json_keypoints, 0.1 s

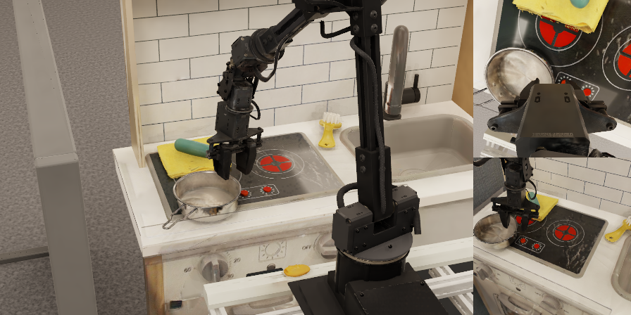R 269 104 51, -4 12 -99, 39 -91 -13, 33. Camera -665 336 640, 83 -21 -51, -25 -97 0
{"arm": {"points": [274.6, 89.0, 170.5, 259.1, 127.9, 54.9, 279.6, 79.4, 48.1]}}

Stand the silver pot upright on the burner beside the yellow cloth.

{"arm": {"points": [275.8, 92.2, 160.2, 256.9, 130.4, 44.8, 278.6, 81.2, 37.6]}}
